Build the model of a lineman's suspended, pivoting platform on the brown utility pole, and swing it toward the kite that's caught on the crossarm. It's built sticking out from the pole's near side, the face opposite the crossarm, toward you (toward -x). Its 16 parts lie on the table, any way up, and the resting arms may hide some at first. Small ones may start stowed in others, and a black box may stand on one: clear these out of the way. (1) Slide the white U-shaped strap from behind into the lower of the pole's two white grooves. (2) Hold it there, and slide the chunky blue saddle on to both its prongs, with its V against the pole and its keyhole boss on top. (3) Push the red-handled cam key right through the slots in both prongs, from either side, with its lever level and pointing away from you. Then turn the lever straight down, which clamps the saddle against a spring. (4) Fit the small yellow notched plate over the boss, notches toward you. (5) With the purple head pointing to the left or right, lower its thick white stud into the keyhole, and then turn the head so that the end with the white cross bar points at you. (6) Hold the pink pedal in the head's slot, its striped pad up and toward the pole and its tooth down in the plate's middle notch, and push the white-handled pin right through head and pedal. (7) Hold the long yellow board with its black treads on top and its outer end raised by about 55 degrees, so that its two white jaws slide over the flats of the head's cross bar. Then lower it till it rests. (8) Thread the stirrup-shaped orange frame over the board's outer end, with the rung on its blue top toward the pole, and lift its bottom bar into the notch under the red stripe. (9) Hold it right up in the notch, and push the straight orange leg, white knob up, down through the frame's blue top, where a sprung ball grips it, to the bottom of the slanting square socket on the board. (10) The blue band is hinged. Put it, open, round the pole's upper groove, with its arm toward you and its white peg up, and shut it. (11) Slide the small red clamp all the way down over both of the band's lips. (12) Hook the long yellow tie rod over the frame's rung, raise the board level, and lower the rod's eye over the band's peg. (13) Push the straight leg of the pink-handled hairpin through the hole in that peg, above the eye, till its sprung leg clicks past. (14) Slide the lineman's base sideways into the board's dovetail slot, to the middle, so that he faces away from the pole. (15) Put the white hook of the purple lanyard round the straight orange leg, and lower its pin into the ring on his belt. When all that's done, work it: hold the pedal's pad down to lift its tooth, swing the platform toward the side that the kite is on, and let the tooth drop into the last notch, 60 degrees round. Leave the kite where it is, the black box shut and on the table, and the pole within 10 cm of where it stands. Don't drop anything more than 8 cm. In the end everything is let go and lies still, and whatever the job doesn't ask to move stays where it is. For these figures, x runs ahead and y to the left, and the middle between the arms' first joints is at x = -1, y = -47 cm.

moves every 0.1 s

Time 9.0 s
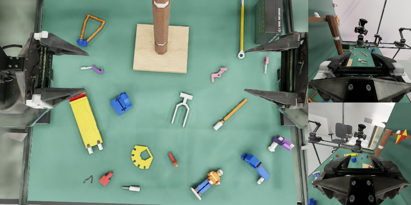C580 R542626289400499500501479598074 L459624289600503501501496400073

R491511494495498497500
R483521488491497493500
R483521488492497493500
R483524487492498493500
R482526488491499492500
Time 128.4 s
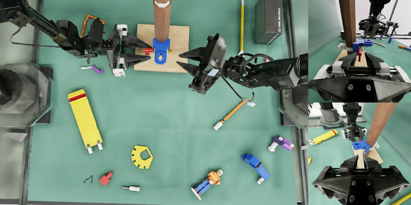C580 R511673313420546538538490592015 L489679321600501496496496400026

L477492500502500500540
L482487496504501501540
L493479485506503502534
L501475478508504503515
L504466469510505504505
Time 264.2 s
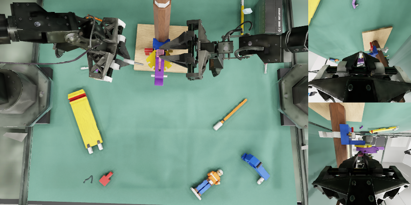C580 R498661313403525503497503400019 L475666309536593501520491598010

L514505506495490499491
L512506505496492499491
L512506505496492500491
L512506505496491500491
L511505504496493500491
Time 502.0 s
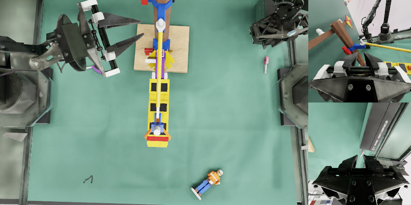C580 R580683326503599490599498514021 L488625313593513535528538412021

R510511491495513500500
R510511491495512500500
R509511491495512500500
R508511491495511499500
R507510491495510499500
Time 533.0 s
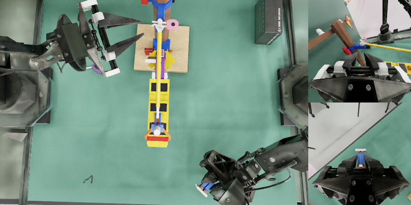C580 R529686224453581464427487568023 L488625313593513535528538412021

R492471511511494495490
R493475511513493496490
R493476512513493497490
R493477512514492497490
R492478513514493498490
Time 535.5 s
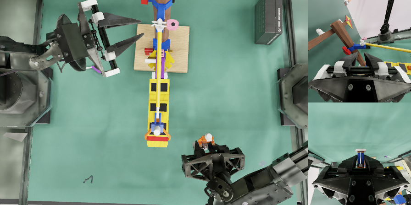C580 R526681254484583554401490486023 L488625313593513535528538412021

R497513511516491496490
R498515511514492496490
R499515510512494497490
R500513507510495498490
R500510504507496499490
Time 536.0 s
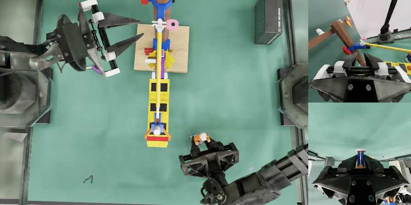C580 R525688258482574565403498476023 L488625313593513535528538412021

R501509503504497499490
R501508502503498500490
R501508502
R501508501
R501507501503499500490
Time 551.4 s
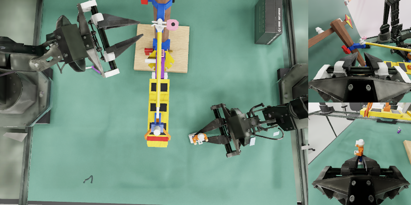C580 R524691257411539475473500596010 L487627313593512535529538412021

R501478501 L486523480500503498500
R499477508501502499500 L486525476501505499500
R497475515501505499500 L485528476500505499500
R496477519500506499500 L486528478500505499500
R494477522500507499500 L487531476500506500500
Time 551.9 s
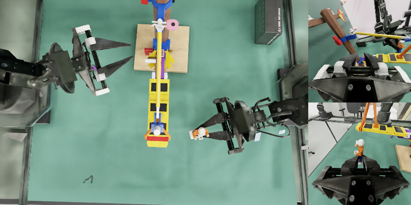C580 R523680261410538479478501597010 L481637304595510530525537410021

R492476525500508499500 L488534475500507501500
R491476523500508500500 L489532477500507501500
R490476524500508500500 L490534477499507502500
R489474524500508500500 L490536476499508502500
R489476523500508500500 L491534478499508503500
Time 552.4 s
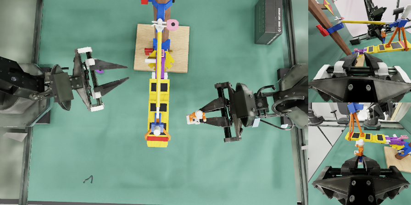C580 R520669271409539490490501599010 L477651295597511521516536408021

R490478521500507500500 L493534478498508503500
R490478520500507500500 L495537477497509503500
R491480518500506500500 L495535479497508502500
R492483515500505500500 L499535480494508501500
R492485513500504500500 L503538480491508500500
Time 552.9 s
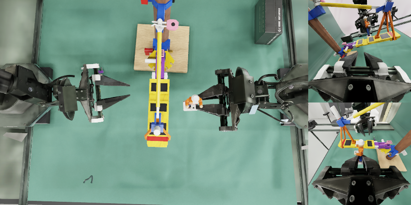C580 R517662279408540498499501600010 L477666287598515509505529404021

R493488510500504500500 L504533482492508500500
R490488510500504500500 L513528485489507496500
R487489509499503500500 L522524488484506492500
R483491507 L526518494483505490500
R480495505 L525513497485504489500
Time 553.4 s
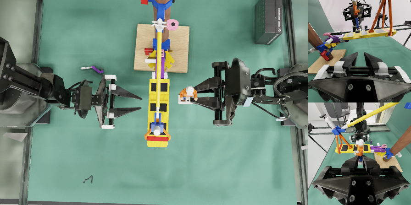C580 R513657283408539502503502600010 L485678281600507497496508400021

R485499502 L522506500488503490500
R492501501 L519503500491502491500
R495501501 L519500502494501492500
R496500501 L520500502497500493500
R496501501 L513500502499500496500
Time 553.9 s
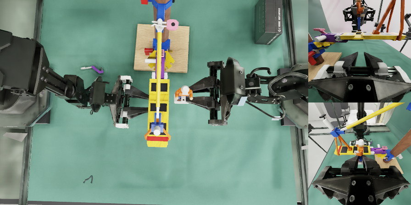C580 R511657283408539502503502600010 L494680281600495494494498400021

R497501501 L511499502499499497500
R498500501 L512498503499499496500
L512498503499499496500
L507498502
L506497502
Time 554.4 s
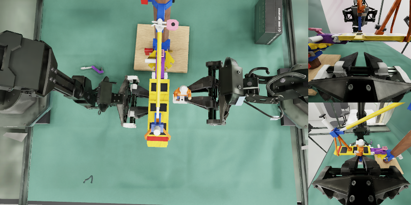C580 R510657283408540502503502600010 L499680282600491495495498400021

L507497502500499498500
L508497501
L508497502499499497500
L507498502
L505497503
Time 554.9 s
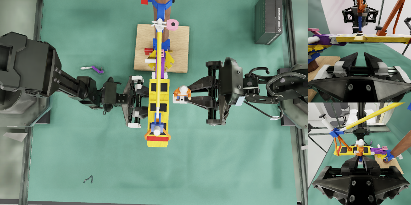C580 R510658283408540502503502600010 L503680282599489495495498400021

L503497502
L501498502
L500498501
L500497501
L499498501
L500497501
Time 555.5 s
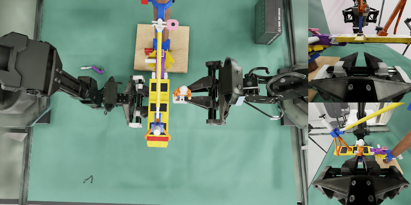C580 R510657283408540502503502600010 L503680282599488496496497400021

L500497501
L500497501
L500498500
L500498500
L500498500
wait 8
R499500499
R498500499
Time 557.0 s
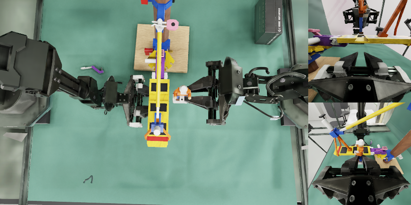C580 R510657283408540502504502600010 L503679282599488496496497400021

R498500500
R498500499
R497501499
R497501500
R497500500
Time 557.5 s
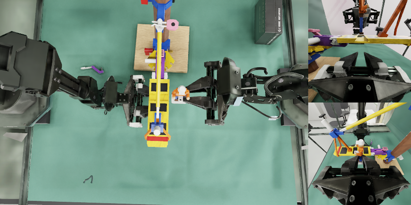C580 R509658283408540502503502600010 L503679282599488496496497400021

R497499500
R497500501501500501500
R497500501
R498499501
hold
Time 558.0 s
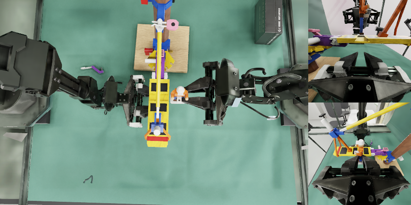C580 R508658283408539502503501600010 L503679282599488496496497400021

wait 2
R499500500
R499500499
R499500499
R499499499
R499499499
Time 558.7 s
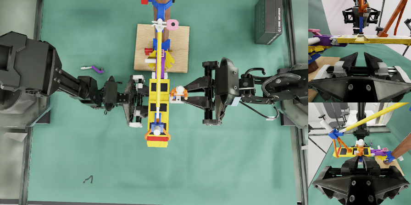C580 R508657283408539503504502600010 L503679282599488496496497400021

R498500499
hold
R498501500
R498501500
R498500500
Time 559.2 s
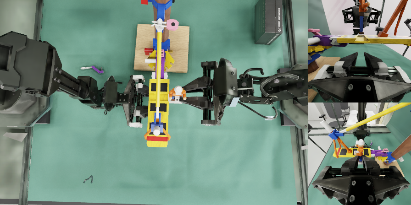C580 R507657283408539503503501600010 L503679282599488496496497400021

R498501500
R498500500
R498500500
R498500500
hold
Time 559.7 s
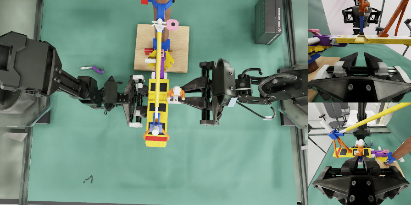C580 R506658283408539503503501600010 L503679282599488496496497400021

hold
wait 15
R499500499
R499500498
R498500498500501500500
R497500498
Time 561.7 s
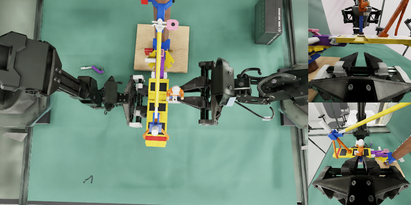C580 R505658283408539503504501600010 L503679282599488496496497400021

R497500498
R498500498500501500500
R498500498
R497500498
R497500499
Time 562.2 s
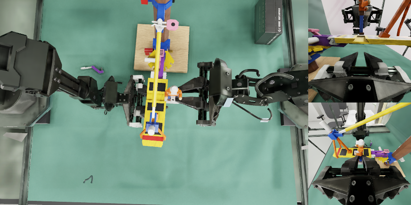C580 R504657283408539504506502600010 L503679282599488496496497400021

R497500498
R497500499
R497500498
R497499499
R497500499
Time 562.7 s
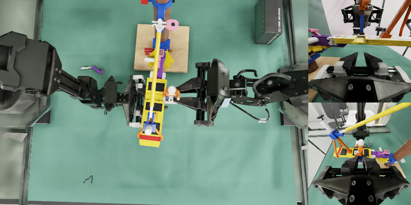C580 R503657283408539504506502600010 L503679282599488496496497400021

R497501499
R497500500501501500500
hold
hold
hold
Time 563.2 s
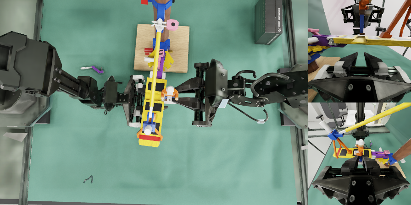C580 R502658283408539505507502600010 L503679282599488496496497400021

hold
hold
hold
hold
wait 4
R500499499
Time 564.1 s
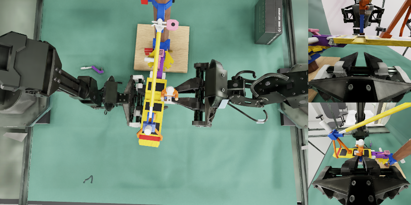C580 R502658283408539506507501600010 L503679282599488496496497400021

R501500499500502500500
R501500498
R500500499500503501500
R500500499500503501500
R500499499500504501500
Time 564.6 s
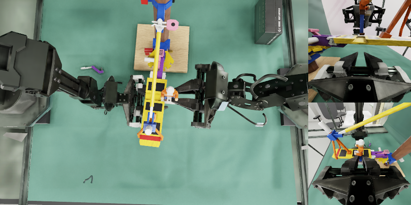C580 R502658283408539509511501599010 L503679282599488496496497400021

R499500499
R499501499
R498500500
R498500500500501500500
R498501500
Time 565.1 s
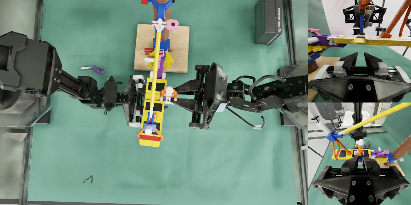C580 R502658283408538511513501599010 L503679282599488496496497400021

R498500501
R498500500
R498500500
R497500500
R497501500
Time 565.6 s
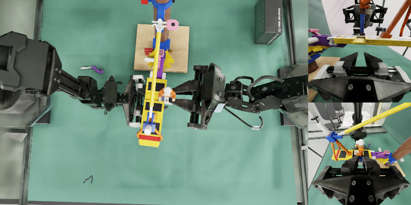C580 R500658283408538512513501599010 L503679282599488496496497400021

hold
hold
hold
hold
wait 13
R501500500500501500510
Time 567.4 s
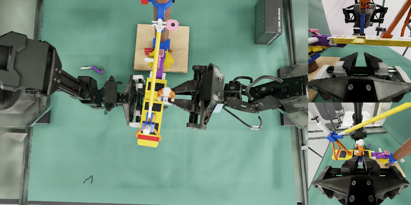C580 R500658283408538512513501599012 L503679282599488496496497400021

R501500500500501500510
R500499500500501500506
hold
hold
hold
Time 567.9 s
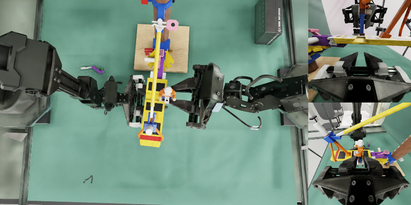C580 R500658283409539513514501599019 L503679282599488496496497400021

R500499498
hold
R500498498
R500499498
R503500497
R506500497
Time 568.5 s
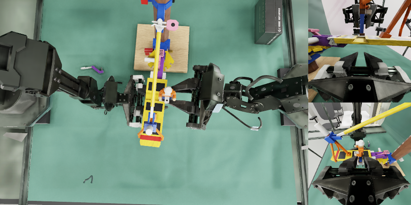C580 R500658283409538513514501599019 L503679282599488496496497400021

R510502497500499500500
R513503498
R514505499
R513505499
R514505499
